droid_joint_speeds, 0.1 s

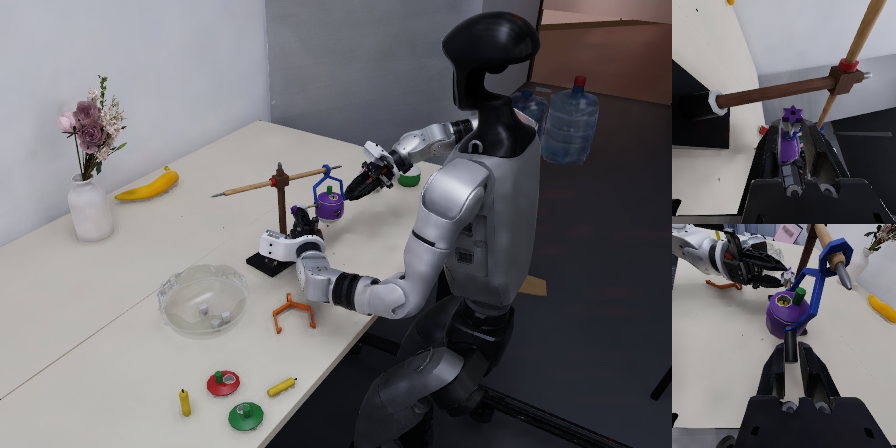R joints -34 -66 44 -15 41 9 23, 302 -66 108, 46 76 -46, 89 -38 25, 14. L joints -19 20 3 18 -92 46 -24, 346 72 113, 70 -70 15, -20 2 98, 21. Camera -264 889 718, 46 -72 -52, -84 -54 0

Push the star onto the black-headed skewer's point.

[0.00, 0.00, 0.00, 0.00, 0.00, 0.00, 0.00, 1.00, 0.04, -0.06, -0.03, -0.07, 0.01, -0.04, 0.04, 0.91]
